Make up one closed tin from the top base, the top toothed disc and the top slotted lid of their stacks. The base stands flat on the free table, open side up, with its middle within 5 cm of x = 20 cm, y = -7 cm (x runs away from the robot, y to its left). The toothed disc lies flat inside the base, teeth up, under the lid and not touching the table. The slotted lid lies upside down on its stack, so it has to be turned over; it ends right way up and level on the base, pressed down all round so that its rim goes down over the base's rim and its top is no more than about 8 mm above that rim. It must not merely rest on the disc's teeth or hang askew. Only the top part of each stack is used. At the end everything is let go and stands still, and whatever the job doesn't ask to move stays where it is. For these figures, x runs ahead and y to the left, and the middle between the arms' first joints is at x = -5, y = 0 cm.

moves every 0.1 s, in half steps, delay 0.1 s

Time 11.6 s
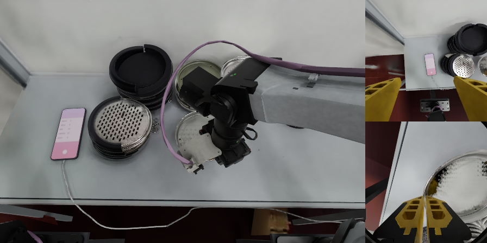C561 R525619292503600495453506588002 L414557311502588547600499496094

R480550502503504505498
R481546504
R485546502
R487542498
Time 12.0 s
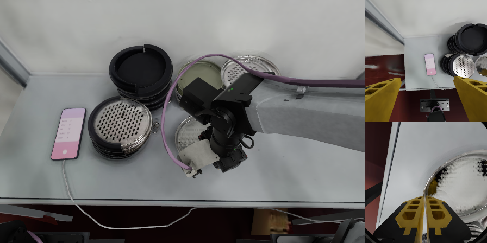C561 R524624292501600497454503589002 L414557311502588547600499496094

R487536498
R491534496
R491536496
R492538495
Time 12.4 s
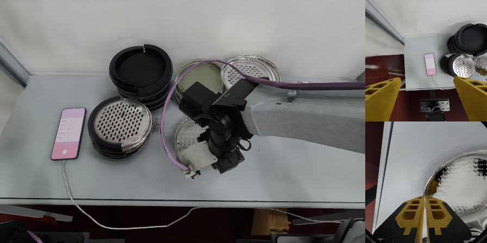C561 R524627292500600498454502589002 L414557311502588547600499496094

R492534495
R492528495
R492522495
R494520494
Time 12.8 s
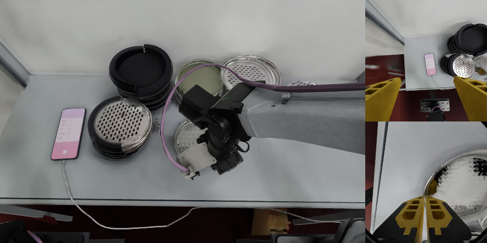C561 R524629292500600498454502589002 L414557311502588547600499496094

R496520493
R496518493
R497514495
R495512496
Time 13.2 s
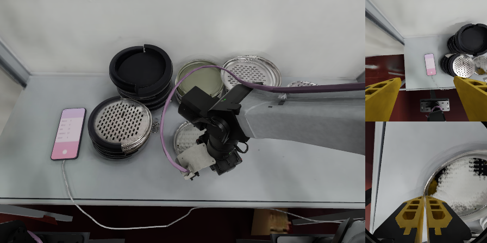C561 R523630292500600498454502589002 L414557311502588547600499496094

R497512495
R496512493
R496512493
R497512495
R497512495
R497512495
R497512495
R497512495
R497510495
R498506497
R501504497
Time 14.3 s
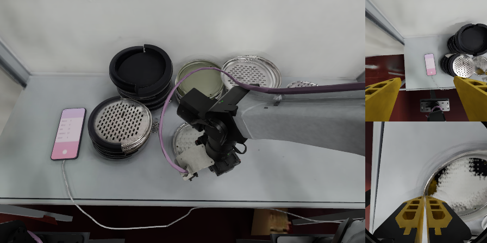C561 R523631292500600497455503589002 L414557311502588547600499496094

R502502496
R503502498
R503502498
R503502498
R503502498
R503502498
R503502498
R503502498
R503494498499500498540
R503486498499500498540
R503460498499500498535
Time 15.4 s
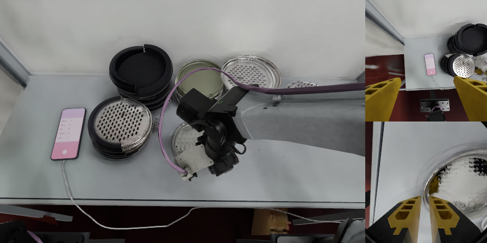C561 R523631292500600497455503589027 L414557311502588547600499496094

R500436500500500500509
R496392505504506502505
R495356508508512505500
R516344516512522505500
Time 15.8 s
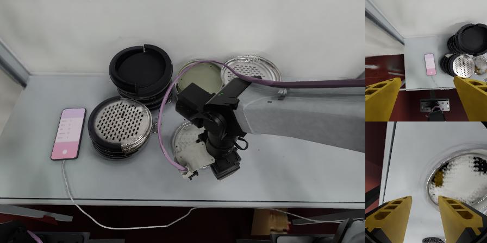C561 R523627291503600495455506589048 L414557311502588547600499496094

R541354522510528501500
R589386540510540497500
R622410565512550493500
R643430580516554493500
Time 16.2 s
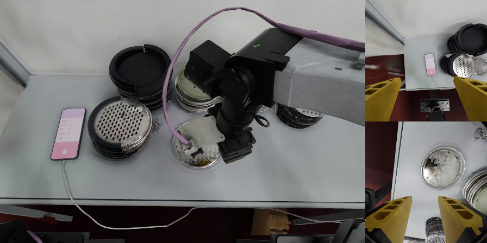C561 R527605296498600500469500595049 L414557311502588547600499496094

R643436587519552493500
R640444591523550496500
R640448594525548495500
R640458594525546495500
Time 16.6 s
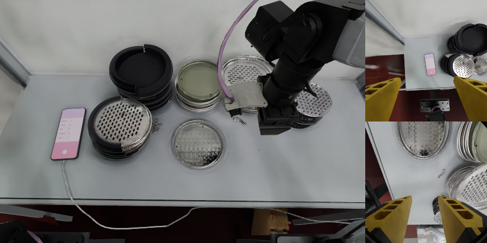C561 R547600308501600503497497600049 L414557311502588547600499496094

R641466596526546494500
R640486594526544494500
R637504593525544492500
R621510586524540493500
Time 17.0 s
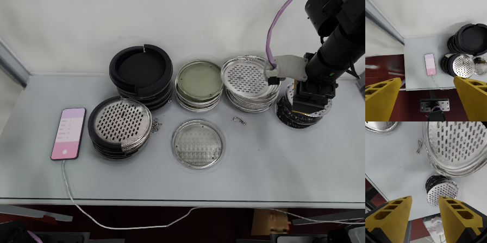C561 R572598321505599510529489595049 L414557311502588547600499496094

R606506581525534492500
R580496569524526493500
R563488558523520491500
R540480544518512491500
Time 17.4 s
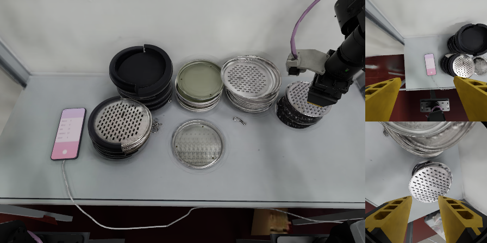C561 R587603329508599514545484588049 L414557311502588547600499496094

R527478533516508493500
R522478524513506495500
R520478523512506493500
R519478521510504494500
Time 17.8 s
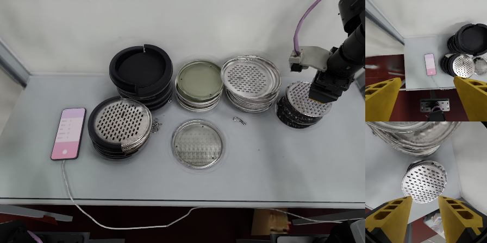C561 R588603331509598516547482587049 L414557311502588547600499496094

R519478521510504494500
R518478519510504494500
R520478518510504494500
R520478518510504494500
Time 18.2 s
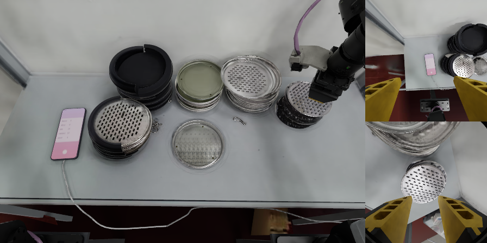C561 R588603332509598516547481586049 L414557311502588547600499496094

R520478518510504494500
R520478518510504494500
R520478518510504494500
R516482516509504495500
R509488511507502496500
R503492505
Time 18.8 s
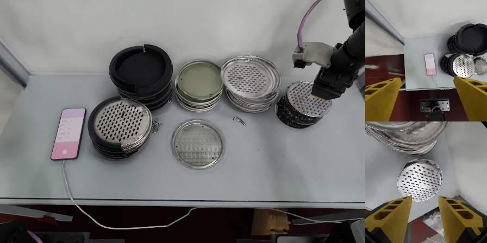C561 R590601333511598518548479585049 L414557311502588547600499496094

R502494503
R501494502
R501494502
R501494502
R500494500
R500494500
R501494502
R500494500
R500494500
R500494500
R508512514498500501500
R517530525495500503500
R524546537491500505500
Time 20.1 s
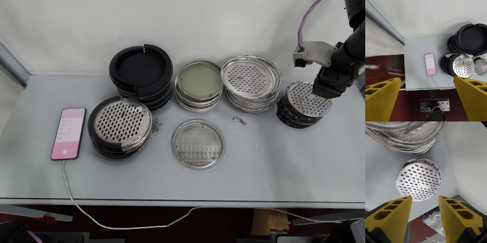C561 R591602334511598519548478585049 L414557311502588547600499496094

R527558537490498506500
R514550527494496506500
R502536515499496505500
R490524503500496504500
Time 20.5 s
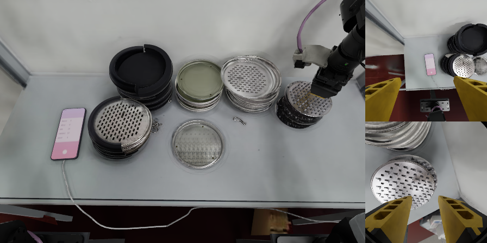C561 R596610340512598514550482585049 L414557311502588547600499496094

R485522495499496505500
R478524478497496507500
R473518467497496507500
R470516457497496507500
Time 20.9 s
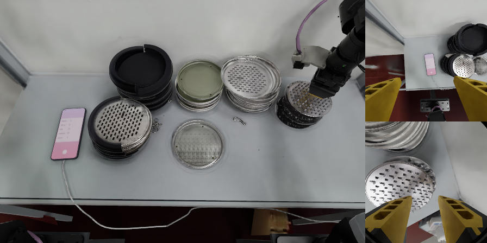C561 R596611340512598517550480584049 L414557311502588547600499496094

R465516449492496507500
R461516446490496506500
R458516446490496506500
R465502453490498506500
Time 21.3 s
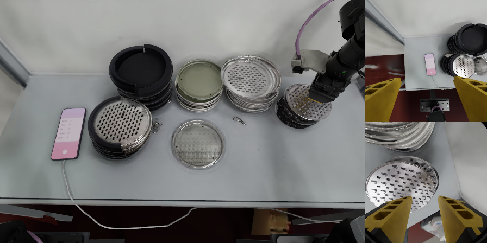C561 R594611337512598518549478584049 L414557311502588547600499496094

R472486461491498505500
R470464457507498496500
R466442450525498487500
R458442441553498471500
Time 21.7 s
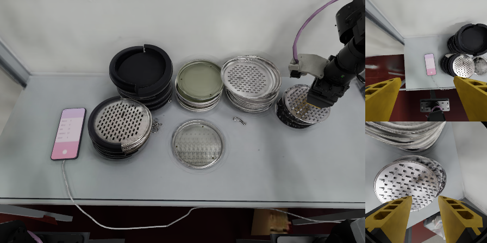C561 R592610333511598516549480585049 L414557311502588547600499496094

R461452446572500460500
R469478456580502455500
R479484473585506454500
R491482496576510464500
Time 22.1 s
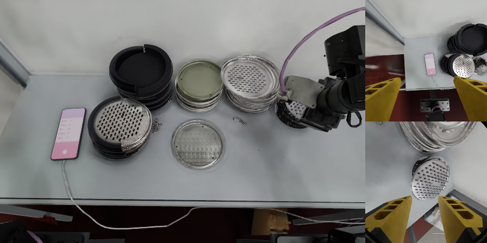C561 R583606317526586544537449577049 L414557311502588547600499496094

R499472510565512473500
R506464522549512485500
R508468521533510492500
R505474516521508497500
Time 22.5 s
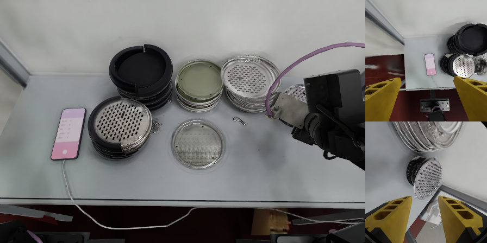C561 R581606315537568563530427562049 L414557311502588547600499496094

R501482509515504498500
R499488505512502500500
R498490504510502501500
R499492503509502499500
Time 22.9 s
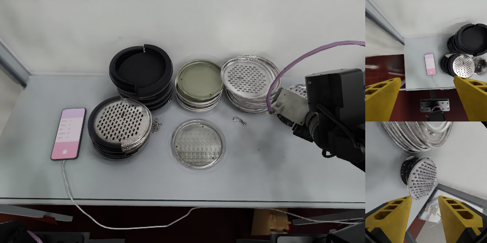C561 R582605316539565565530424558049 L414557311502588547600499496094

R498492501507502500500
R498492501507500500500
R497494502507500500500
R497494502507500500500
R497494502507500500500
R497494502507500500500
R497494502507500500500
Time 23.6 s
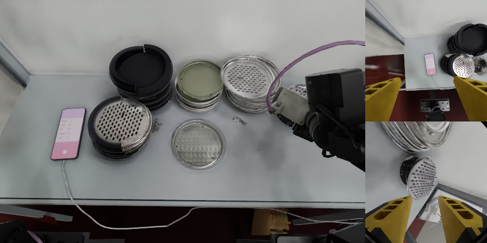C561 R582604316540565565530424557049 L414557311502588547600499496094

R498494501507500500500
R500496500
hold
hold
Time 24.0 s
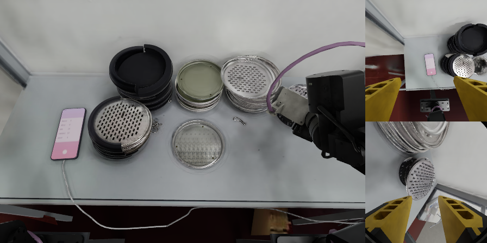C561 R582604317539563567530422555049 L414557311502588547600499496094

hold
hold
R507498512483500510481
R515496526466500520481
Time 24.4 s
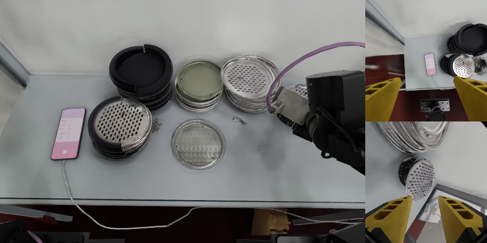C561 R582604317539563567530422555049 L414557311502588547600499496094

R525492546442500535489
R526498555423496546500
R518512543412490552500
R509524523407486555500
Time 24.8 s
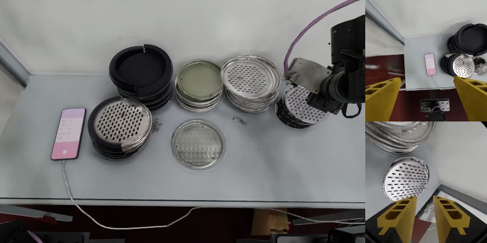C561 R589598329533580550544440567030 L414557311502588547600499496094

R496548493417486549500
R487562475431486544500
R481574456449488532500
R480574458465490523500
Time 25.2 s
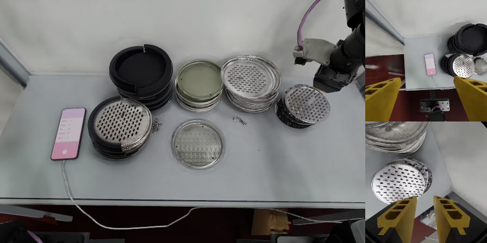C561 R593601337518595526550469581030 L414557311502588547600499496094

R483556471480494517500
R487552478485496514500
R493542492487496510500
R499534503489496509500
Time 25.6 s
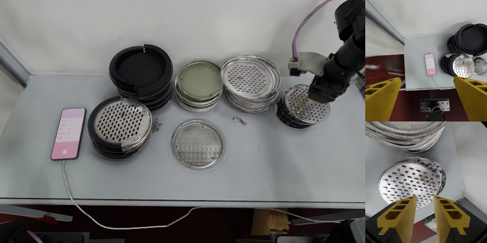C561 R591609333511598515550481585030 L414557311502588547600499496094

R506526510491496508500
R511516519492498510500
R516516523492498510500
R517516525492498510500
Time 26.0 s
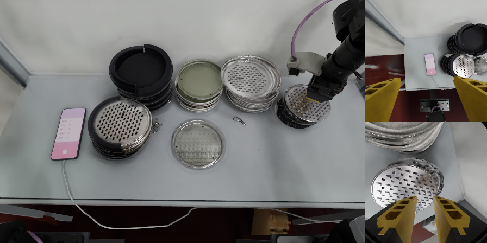C561 R593611336511598515549481585030 L414557311502588547600499496094

R514514520491498508500
R510514517489496509500
R504496507489496509500
R500480496487496510500
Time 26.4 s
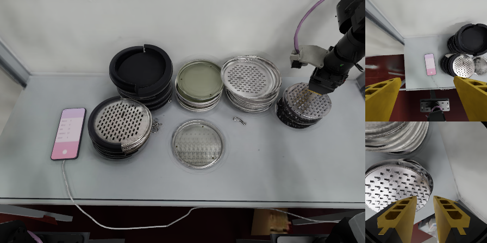C561 R596611342511598516550480584030 L414557311502588547600499496094

R499480503486482511500
R499488517483468510500
R502510534478448511500
R501524541474434511500
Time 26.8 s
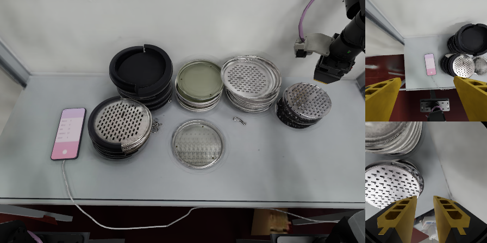C561 R597606348511598518543479588030 L414557311502588547600499496094

R499538529475440513500
R496544509477452512500
R498558515488470512500
R503568524494482510500
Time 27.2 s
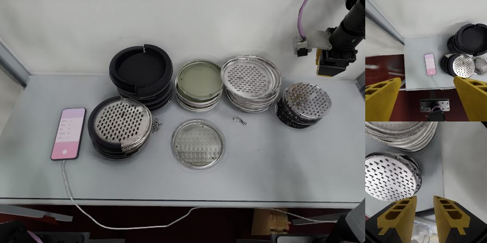C561 R597605350506599509519490598030 L414557311502588547600499496094

R505570527498490508500
R505570527498494508500
R507568528498496508500
R505568527498498508500
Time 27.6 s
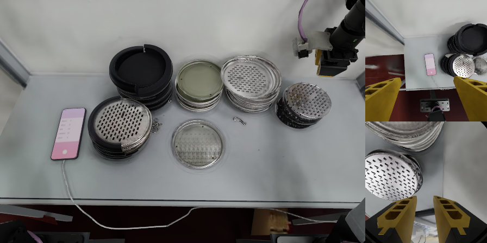C561 R596605350506600508514491599030 L414557311502588547600499496094

R505570527498498508500
R506570526498498508500
R507568528499500510500
R506570526498500508500
R505570527498500508500
R506568526498500508500
R507570528498500508500
R507570528498500508500
R506568526498500508500
R500500500500500500500
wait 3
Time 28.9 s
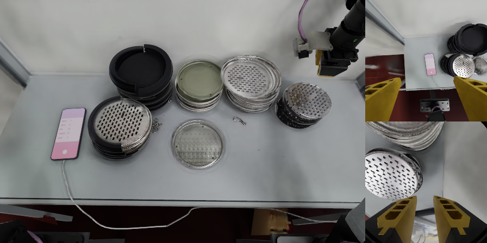C561 R597604350506599508513491599030 L414557311502588547600499496094

hold
hold
R500510507512506500500
R500518512522510498500
R499524514531514500500
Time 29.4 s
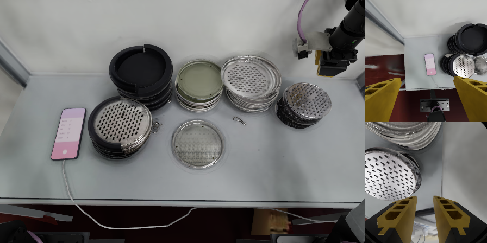C561 R597606350507599511514488598030 L414557311502588547600499496094

R502510520535516500500
R504494526532514499500
R501490525524510502500
R500494516515506502500
